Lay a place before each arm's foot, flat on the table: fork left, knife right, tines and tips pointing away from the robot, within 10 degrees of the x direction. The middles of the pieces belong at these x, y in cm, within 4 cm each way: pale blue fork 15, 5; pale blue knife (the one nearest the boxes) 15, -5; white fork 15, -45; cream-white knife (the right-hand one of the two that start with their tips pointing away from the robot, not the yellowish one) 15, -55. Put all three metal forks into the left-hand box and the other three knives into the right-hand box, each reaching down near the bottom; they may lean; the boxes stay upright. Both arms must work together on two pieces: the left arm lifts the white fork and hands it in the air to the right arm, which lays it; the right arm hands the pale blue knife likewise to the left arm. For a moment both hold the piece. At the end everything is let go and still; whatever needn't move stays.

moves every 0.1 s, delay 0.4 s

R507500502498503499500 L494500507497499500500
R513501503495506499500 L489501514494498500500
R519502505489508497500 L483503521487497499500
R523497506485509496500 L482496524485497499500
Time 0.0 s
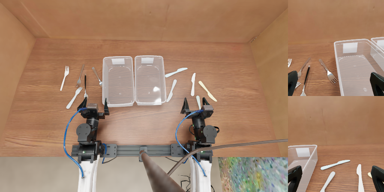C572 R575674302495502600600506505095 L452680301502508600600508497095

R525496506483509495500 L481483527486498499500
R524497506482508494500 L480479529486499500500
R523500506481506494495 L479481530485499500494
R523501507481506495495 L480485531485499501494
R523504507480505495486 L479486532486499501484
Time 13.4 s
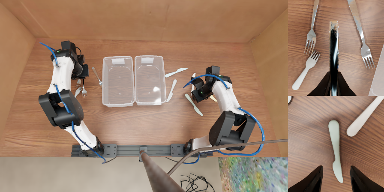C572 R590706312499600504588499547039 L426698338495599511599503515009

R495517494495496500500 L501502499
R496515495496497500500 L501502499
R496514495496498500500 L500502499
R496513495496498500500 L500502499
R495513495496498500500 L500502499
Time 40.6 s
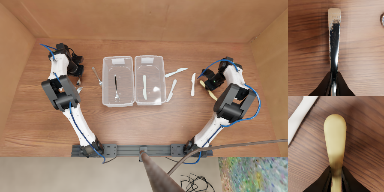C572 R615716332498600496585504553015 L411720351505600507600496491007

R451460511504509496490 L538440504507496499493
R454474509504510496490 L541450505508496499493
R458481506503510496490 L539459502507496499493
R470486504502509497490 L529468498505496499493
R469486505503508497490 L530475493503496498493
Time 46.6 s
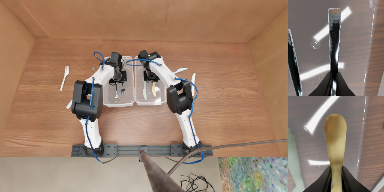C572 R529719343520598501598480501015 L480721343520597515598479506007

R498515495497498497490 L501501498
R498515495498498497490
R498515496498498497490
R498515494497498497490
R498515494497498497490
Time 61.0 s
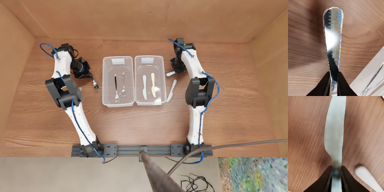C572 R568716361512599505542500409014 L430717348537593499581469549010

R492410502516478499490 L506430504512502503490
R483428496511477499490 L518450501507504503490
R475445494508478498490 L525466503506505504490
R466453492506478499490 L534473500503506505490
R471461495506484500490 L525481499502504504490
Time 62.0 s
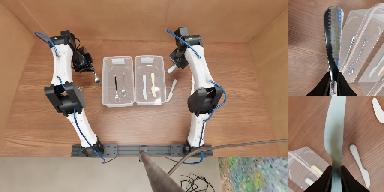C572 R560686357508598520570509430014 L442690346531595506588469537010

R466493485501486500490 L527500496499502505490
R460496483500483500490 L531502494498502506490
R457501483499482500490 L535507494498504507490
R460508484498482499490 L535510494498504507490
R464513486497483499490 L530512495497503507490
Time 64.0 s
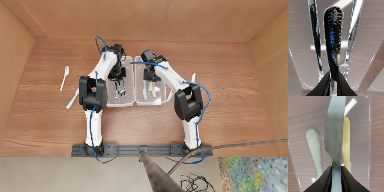C572 R524714343500599515600500495014 L475714338505598482599498514010

R494516495499495500490 L500521498497500502490
R494516495498496500490 L500521498497500502490
R494514495498496500490 L501520498498500502490
R494511495499497500490 L500518498
R494508496 L500516497497500502490
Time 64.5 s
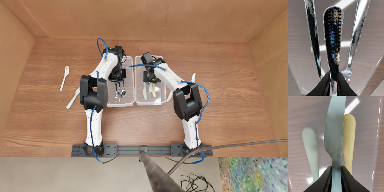C572 R524719343500599515600500500014 L475717337504598482599499514010

R494507496 L501514498
R493505496 L501513499
R493505496 L501513499
R494505496 L501513500
R494505496 L501513500
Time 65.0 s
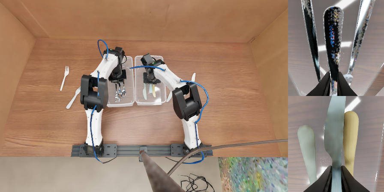C572 R524721343500599514600500501014 L475719337503598482599499513010

R494505496 L501513500
R493505497 L501513500
R494505497 L501513500
R495505497 L501512500
R496505497 L501512500
R496505497 L501512500
R496505497 L501512501
R496504497 L501512500
R496504497 L501512500
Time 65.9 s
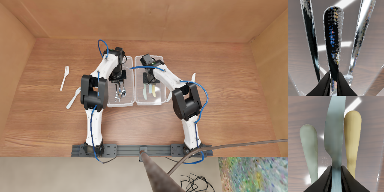C572 R524721343500599514600500502014 L475719337503598481599499513010

R496504497 L501512500
R496504497 L501512500
R496504497 L501512500
R497504498 L501510500
R498503499 L500505501
R499502499 L500501502
L500501503
L500501503
L500501503
R500501500499500500518 L500501503501499500518
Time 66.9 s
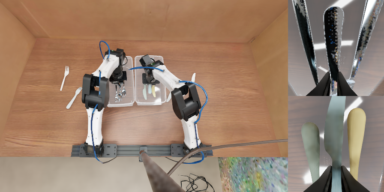C572 R523722342500599514600500503014 L475722336502598479599501513010

R500501500499500500518 L500501503501499500518
R500500501500500500514 L500501502501499500513
R500498501
R500498501
R500498501
R500490501 L500489500
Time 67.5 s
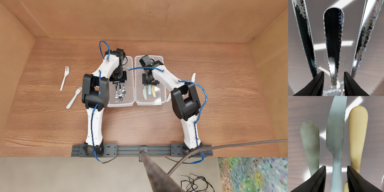C572 R523723342500599513600500503030 L475722337502598479599501513027

R500483501 L500477500501500500500
R500467502500501501500 L500456503506500499500
R497451506501502502500 L501436508512500497500
R497439511502504503500 L496420508515502497500
R499434513502507504500 L491411509517504497500
R505440513503509505500 L479430503514507498500
R510450513504509505500 L466453497511509500500
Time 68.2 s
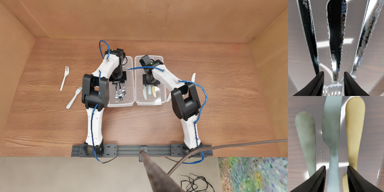C572 R524719339502600507600498503031 L475718334501597477599502513027

R517459510503510505500 L457470490508510501500
R524462511504510505507 L454481484504511502506
R527462510504509505507 L455485482502513502506
R530459509505509505500 L456487484502513502500
R532458510506508505500 L456488483502514501500
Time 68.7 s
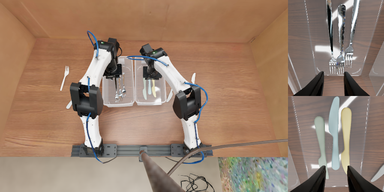C572 R525701341501600505600500498031 L467697334502599490600499508027

R534460510506508505500 L456488483502514501500
R536463509506507504500 L455487483502514500500
R536469508505506504508 L456489483503514500506
R536473507504506503508 L456490483504514500506
R537477505502505503500 L457491482504515499500
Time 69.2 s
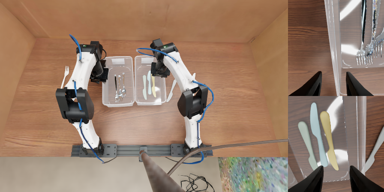C572 R536696343499600502599501488037 L450696327499599487600500497032

R536483505502505503500 L458492482505515499500
R534489506502505503500 L458494482505515499500
R533494505501505502500 L459495481505515500500
R529504501498505502500 L460499482505515500500
R525513500496506502500 L461502482505515500500
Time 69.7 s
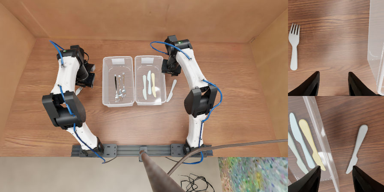C572 R551695344498600499598502479044 L432697321499599488599499486038

R522520500494506502500 L462504481505515499500
R517525501492506502500 L467508483505515499500
R513526501492505501500 L473510486505514499500
R510520501493504501500 L481509489504513499500
R508511504496504501500 L486508490504511499500
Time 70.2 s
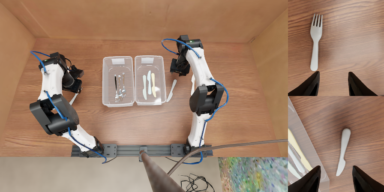C572 R561698345496600496596503472044 L415701315500600492596498474038

R508504505499504501500 L489506493503509499500
R507502505500504501500 L494506494503507498500
R506501505500504501500 L497506496503505498500
R506502505500503501500 L500507496502504498500
R506501505500504500500 L501506497502504497500
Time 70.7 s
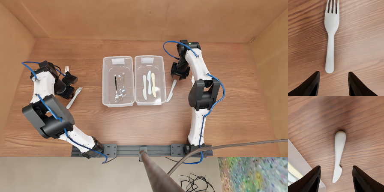C572 R563709345495599485595500469044 L405708311499600495593499463038

R506500505501504500500 L500506497502503497500
R506499505501504500500 L500508497501503497500
R506500505501504500500 L501509497501502497500
R506499505501504500500 L502507497501502497500
R506498505501504500500 L502505496501502497500
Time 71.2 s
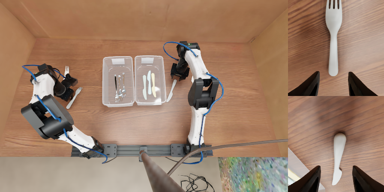C572 R563712344494598482595500469044 L404710310498600497591501459038

R506496505501504500500 L502503497501501497500
R506496505502504500500 L502502498501501497500
R506495506502504500500 L502501498501501497500
R506495505502504500500 L502501498501501497500
R506495505502504500500 L502501498501501497500
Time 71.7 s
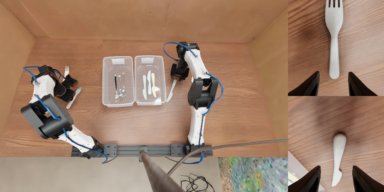C572 R564713344494598481595500469044 L403712310498600497591501458038

R506495505502504500500 L502501498501501497500
R506495504501504500500 L502501498501501497500
R506495504501504500500 L502501498
R505495505502503500500 L502501498
R504496504
R504496504
R504497504
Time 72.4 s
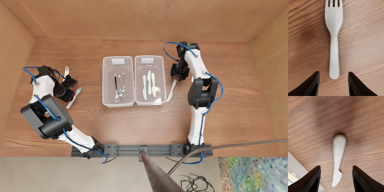C572 R564713345494598482595500468044 L403712310499600498591500458038

R504497504
R504497503
R504497503
R504497503
R504497503
R504496503
R504497503
R504497504
R504497503
R504497503
R504497503
R504507498501503500500 L500509499
R505517492501503500500 L500520498500498500500
R505525488500504500500 L500528497
R505520491501504500500 L501533497
R504507499503503501500 L502530496498498499500
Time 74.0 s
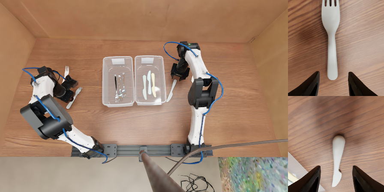C572 R564714345494598483595500468044 L404714309500600498590499457038

R504500501503503501500 L503525496497498498500
R503503501502502500500 L501518498
R503507501 L500517500
R504511501 L501517499
R504515501 L501518498
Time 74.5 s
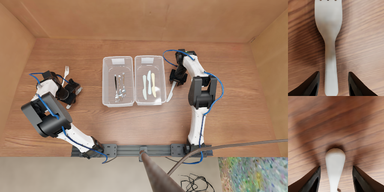C572 R564725342493598481594500466044 L404723309500600499591500458038

R504515500 L501517498
R503514500 L502517498
R503514500500501500460 L502517497498498499462
R503514500500501500460 L502517497498498499462
R505512500500501500478 L502515497498498499484
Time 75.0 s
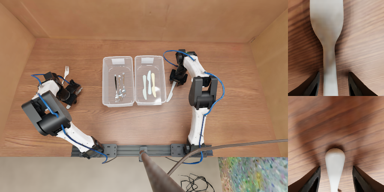C572 R564725342493598482594500465045 L403725309500600499591500458038

R504512499500501500480 L502514496497498499484
R503512499500501500480 L502514496497498499484
R503512499499501500480 L502514496497498499490
R503505499 L502508496497498499490
R503499499 L502502496497498499490
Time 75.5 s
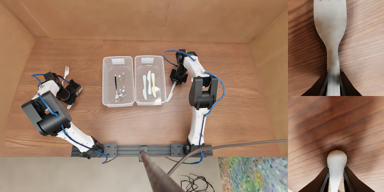C572 R565725342493598483594500465020 L403725309499600500591500458017

R504487499 L502490496498498499490
R504474500 L501478498
R506470504 L499473500
R507469509504501500490 L493469509503498503490
R507477508504501500490 L489473514505498505490
R505482507505500500490 L490479513505498505490
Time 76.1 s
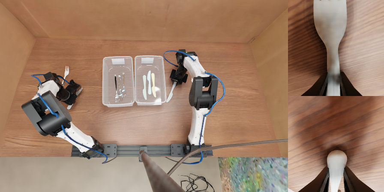C572 R565724340494598480594499465020 L405725307503600496591496458017

R504484506504500500490 L492485510504498504490
R504484505504500500490 L492486509504498504490
R504485505504500500490 L492486509504498504490
R504485505504500500490 L493486509504498504490
R504485505504500500490 L493486509504498503490
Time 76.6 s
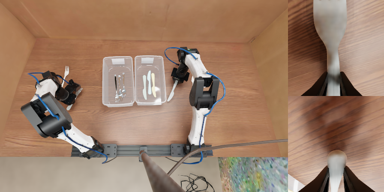C572 R566720341493598480593499464020 L405720306503600495591495458017

R504485505504500500490 L493486509504498503490
R504485505504500500490 L493487509504498503490
R504485505504500500490 L493487509504498503490
R502485505504500500490 L493486510504498503490
R501487505504500500490 L493486510504498503490
R500491503 L493486510504499503490
R500494502 L493486510504499503490
R500494502 L493486510504498504490
R500494502 L493486510504498504490
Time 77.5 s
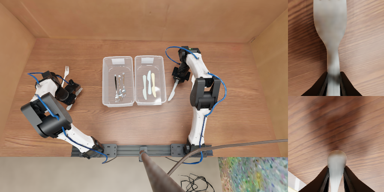C572 R566718342493598482593500464020 L405720306503600495591495458017

R500494502 L493487510504499503490
R500494502 L493487510504499503490
R500495502 L493486510504498503490
R500496502 L493486510504498503490
R500498501 L493486510504499504490
L493486510504499504490
L493487510504498503490
L493487510504498503490
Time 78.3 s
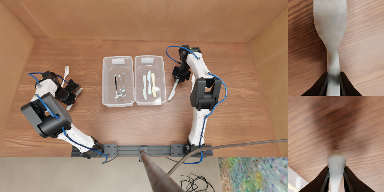C572 R566716342493598483593500464020 L405720306503600495591495458017

L493486510504499503490
R500487501 L493481510504498504490
R500474501502500501490 L493475510504498504490
R500463503507500501490 L496471507504497504490
R500457503511500501490 L498470504505496504490
R500455502512500501490 L502471501505495504490
R501470499508500501490 L502477501504495504490
R501475497505501500490 L508484493502494503490
R501476496503502500490 L515491485501493501490
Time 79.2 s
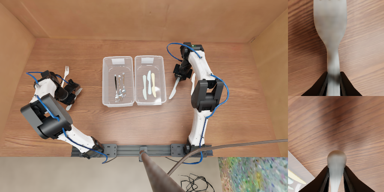C572 R566706343493599489593503464020 L406716305503600495591495459017

R500468497504503500490 L519492480500493501490
R500473502505503500490 L513491488501494502490
R500475503509509500490 L517492486501493502490
R499481501511515500490 L523494479501492502490
R499490497507514500490 L519494483501493502490
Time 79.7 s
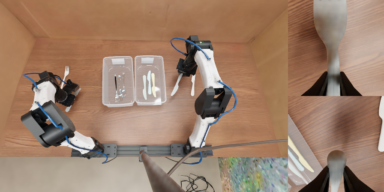C572 R567690343492600500593507465020 L409711300502600497594497465017

R498493492506517500490 L519493483501492502490
R497498490507519500490 L522496479501491502490
R496503490504516500490 L518497483501493501490
R492503486505517501490 L519496482501492502490
R489505485507519503490 L523498478501491501490
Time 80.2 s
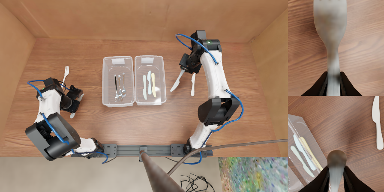C572 R567678344491598518588516456020 L417710292501600497596498472017

R491509485504516502490 L518498483501493501490
R491508484505516503490 L518500482501492501490
R491511485508518505490 L523503478500491501490
R493514486504514504490 L519502482500492501490
R493512485506515505490 L519505482500491501490
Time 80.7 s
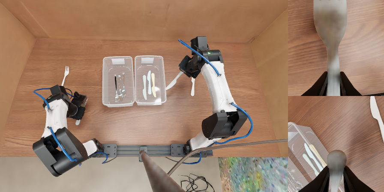C572 R564675339492594533578526443020 L425710283501600498598499480017

R492513487509516507490 L521511479500490501490
R493515486505513505490 L517509483500492501490
R493513486506513507490 L513513487501491501490
R493514487509514509490 L512520487500491501490
R491516482510514512490 L511522489500492500490
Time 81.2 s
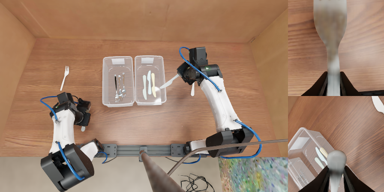C572 R560674335491586550565543437020 L434713273501600498599499487017

R491514482510515514490 L506519495500493500490
R491515483510514515490 L502514500501495501490
R491517483509514516490 L502512500500497500490
R492518483508513518490 L502512500
R492518483508512519490 L502511500
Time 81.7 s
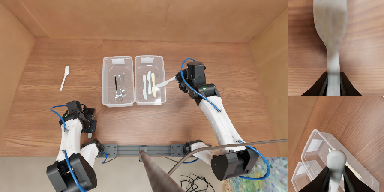C572 R557673330487572568549564441020 L438720268500600498600499496017

R492518484508511520490 L502507500
R491519484507510520490 L502504500
R492519484506509521490 L501502501
R492520484505508521490
R493519485504506521490
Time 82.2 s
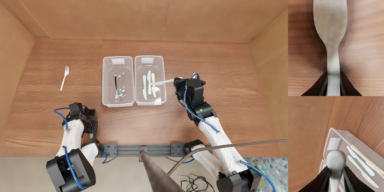C572 R552672324480550584524586454020 L439725267501600498600499498017

R494520487502505518490
R495520489500504515490
R497520493497503510490
R497519493497502507490
R496518493497501506490
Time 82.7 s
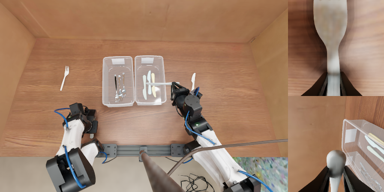C572 R548671318474528592495595470020 L439725267501600498600499498017

R495518492498500506490
R495518492498500506490
R496518493497500504490
R498518496495501502490
R500517498495501500490
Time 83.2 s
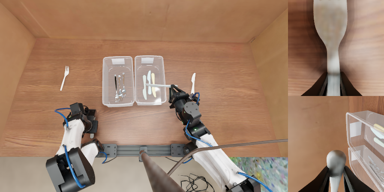C572 R546672316471521593484595473020 L439725268500600498600500499017

R500517499496501500490
R500517499496501499490
R499518499495501499490
R500518499495501499490
R500518499495501499490
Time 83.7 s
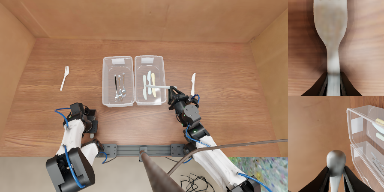C572 R545672314469519593480594474020 L439725268500600498600500499017

R500518499495501499490
R499518499495501499490
R499518499495501499490
R500517499496501499490
R500516499496501499490
R500515499496501499490
R499513500496500499490
R499513500497500499490
R499513500497500499490
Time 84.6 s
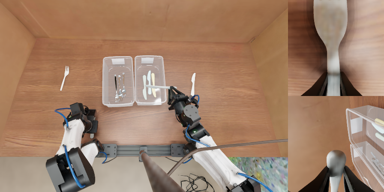C572 R545673314470520593479594473020 L439725268500600498600500499017

R499513499496500499490
R499514499496500499490
R499513500497500499490
R499513500497500499490
R499513499496500499490
R499514499496500499490
R499513499496500499490
R499513500497500499490
R499513500497500499490
R499513499497500499490 L500500501500500500522
R499514499496500498490 L500500501500500500522
R499514500496500499490 L499500501500500501517
R499513500497500499490 L495501500499499503500
R499513500497500499490 L494501500499499503500
R499513499496500498490 L494501500499500503500
